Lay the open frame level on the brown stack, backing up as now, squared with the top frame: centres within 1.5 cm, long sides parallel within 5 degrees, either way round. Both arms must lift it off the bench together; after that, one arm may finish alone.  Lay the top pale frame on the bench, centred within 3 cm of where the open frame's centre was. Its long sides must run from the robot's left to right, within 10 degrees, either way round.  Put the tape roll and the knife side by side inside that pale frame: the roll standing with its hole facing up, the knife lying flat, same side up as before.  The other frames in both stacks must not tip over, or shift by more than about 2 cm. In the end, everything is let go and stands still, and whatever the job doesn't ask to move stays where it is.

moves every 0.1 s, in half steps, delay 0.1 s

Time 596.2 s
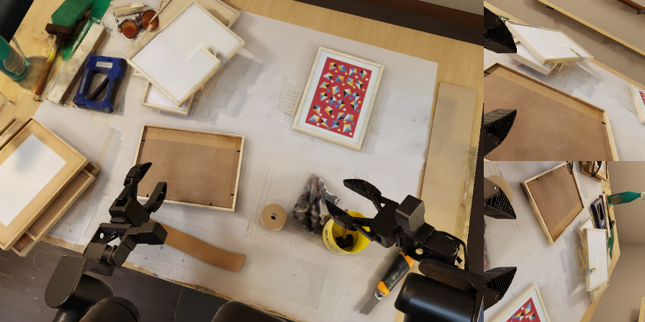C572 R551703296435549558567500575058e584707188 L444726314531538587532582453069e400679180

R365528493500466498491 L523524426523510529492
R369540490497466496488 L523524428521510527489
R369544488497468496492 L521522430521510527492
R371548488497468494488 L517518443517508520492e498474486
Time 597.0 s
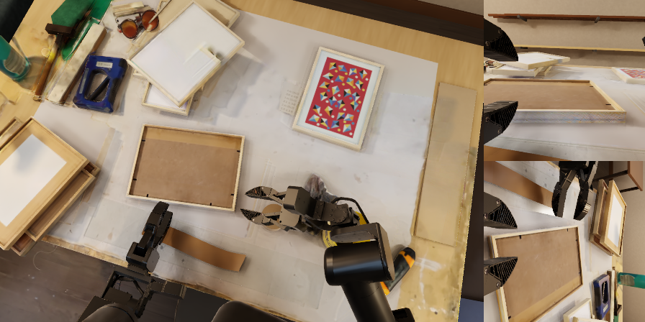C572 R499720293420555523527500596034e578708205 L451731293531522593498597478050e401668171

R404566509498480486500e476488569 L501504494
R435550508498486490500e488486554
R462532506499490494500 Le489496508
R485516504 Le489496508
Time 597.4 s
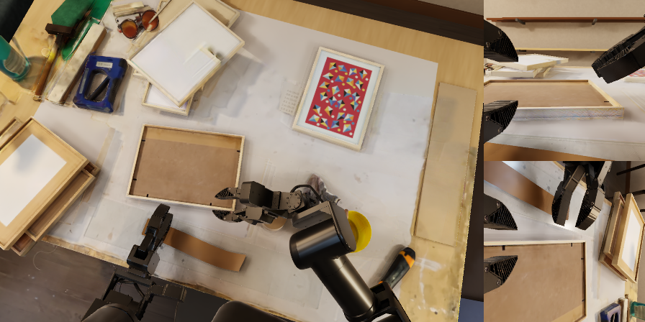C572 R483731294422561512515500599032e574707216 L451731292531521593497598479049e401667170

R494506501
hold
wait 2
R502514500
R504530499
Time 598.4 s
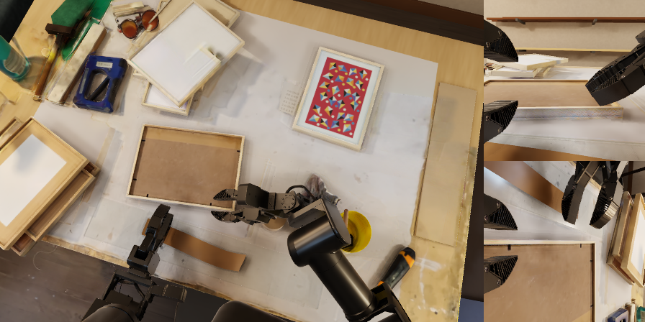C572 R482740295421561511514500599032e575707215 L451731292531521593497598479049e400667171

R502514500500498498469
R504506497498500498469
R502502500500500500478
R502502500500500500494
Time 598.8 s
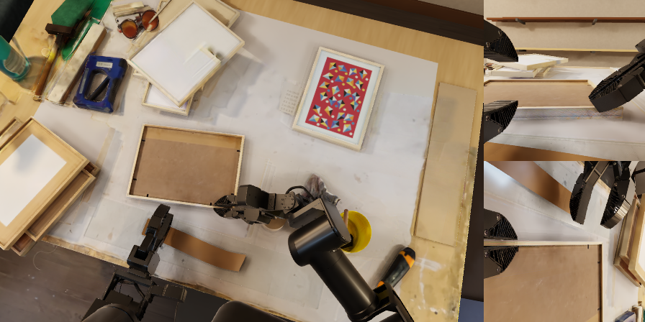C572 R483743294422561510513500599007e576706215 L451731292531521593497598479049e400667171

R502500500500500500494
R502500500500500500494
R503488504492500501494
R503476506486500502494
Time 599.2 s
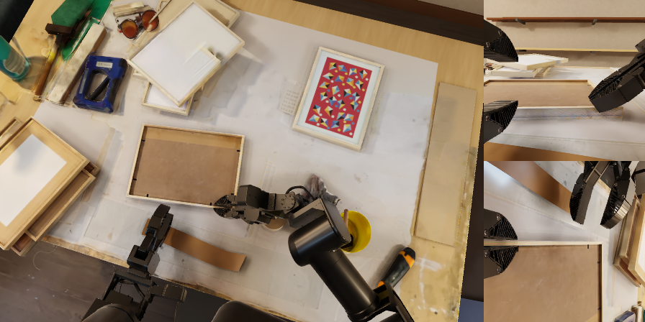C572 R483743294422562510513501599007e575706216 L451731292531521593497598479049e400667171

R500456512478500503494
R498444514474500504494
R499448516478500503494e501470559
R500458514482500503494e508472549
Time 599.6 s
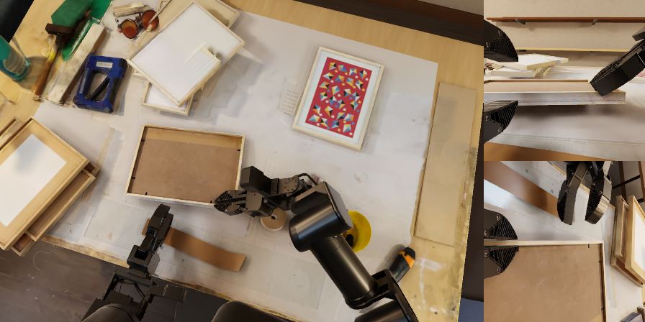C572 R483736295420561500513518597007e574703223 L451731292531521593497598479049e400667171

R502476510492500501494
R499490506
R498496502
R498496502
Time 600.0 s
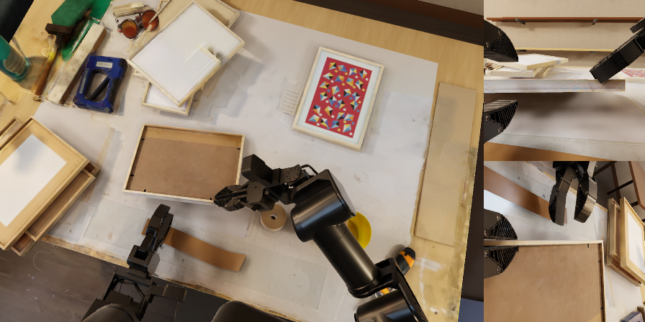C572 R484732297420560496513524596007e575700229 L451731292531521593497598479049e400668172

R498496502
R498496502
R498496502
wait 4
L506504509
L509508517
L520516539500498502500
L527522556
Re515490508 L528514564
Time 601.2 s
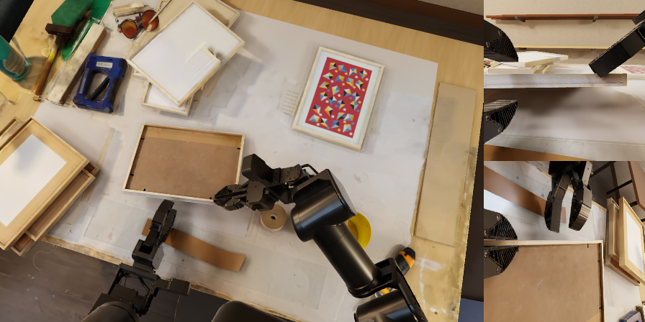C572 R483732297420560496513524596007e575700229 L454734297530522593497597478049e401673174

Re518488509 L523512565
R506504499 L516508550e500542538
R502504498 L512504535e497526531
R502504498 L507504517500500500460
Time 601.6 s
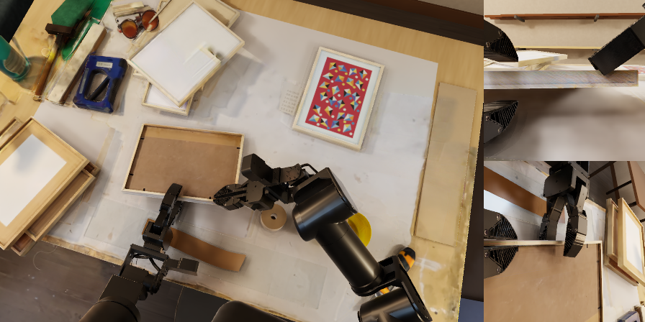C572 R483731297420559497513523596007e576699230 L457736307530521593497598479049e403683180

L503502506500500500460
L500502502500500500461
L500502500500500500480
L500502502500500500484
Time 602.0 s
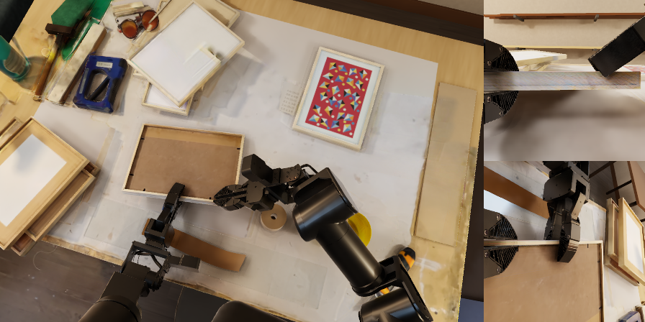C572 R483731297420559496513523596007e576699230 L458737309530521593497598479018e403684182

L500500502500500500484
L498500502500500500484
R500488500504500499494 L498486500504500499490
R498476498510500498494 L498472500508500499490
R498454498518500497494 L498448502516500497490
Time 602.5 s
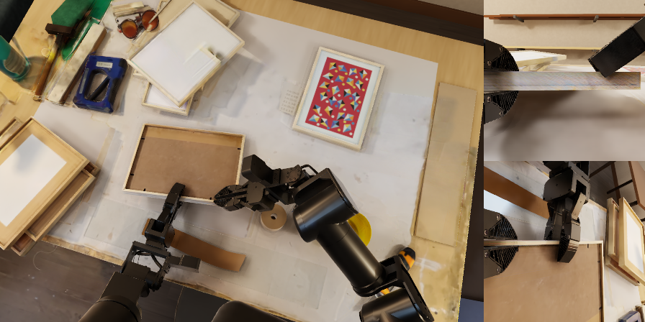C572 R483730297420560497513522597007e577699230 L458736308530520593498598480018e403684182

R498440498522500497494e525486506 L498432502522500499490
R498446500518498499494e524484508 L498438502520500499490
R500458500514498498494 L498454500514500498490
R500478500508500499494 L498476500508500499490
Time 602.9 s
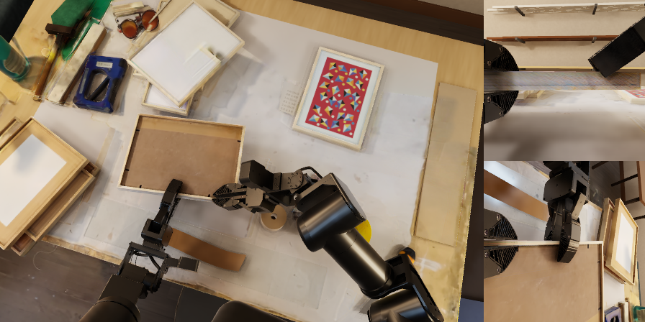C572 R483722296421561504513511598007e581697230 L458726309531509595499600491018e402683181

R498490500 L498488500
L498496500
L498496502
L498496502
L498496500
L498496500
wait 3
R500500502500500500520
R500500502500500500520
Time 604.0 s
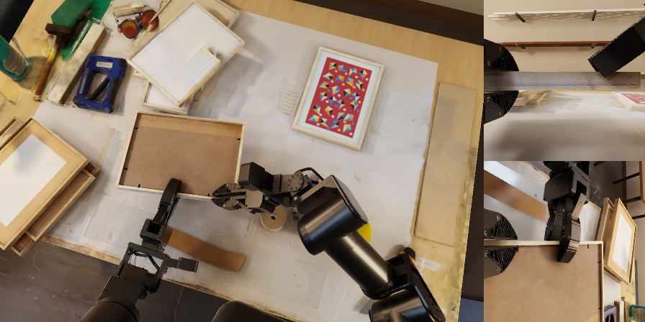C572 R483719296421561506513508599008e581697230 L458723309531506595500600494018e402682180

R500500500500500500517
R502500500498500500507
hold
hold
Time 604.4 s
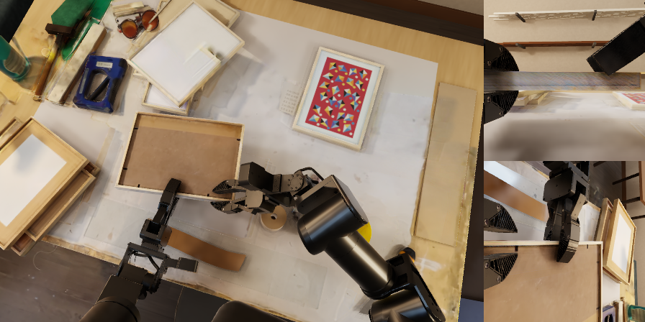C572 R483719296421561506513508599025e581697230 L458723309531506595499600494018e402682180

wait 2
R508490499500500502500
R518480497501500506500
R544462487504498510505
R565452476504496512505
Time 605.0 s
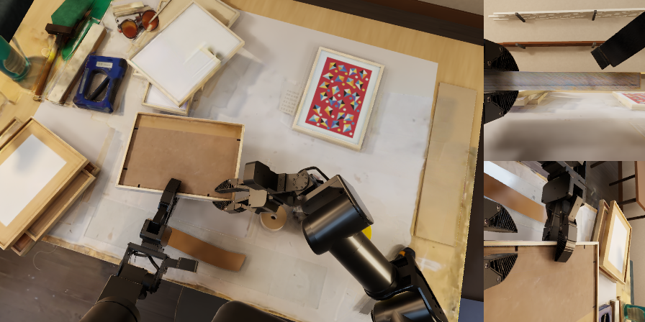C572 R486715295419559505512508599026e584696229 L458723309531506595499600494018e403682180

R588462456505486505508 L489490506500494500490
R599476438504478497505 L477482510500490500490
R604488431505476491507 L442466517500478500490
R602490429507474491505 L414456520498468500490
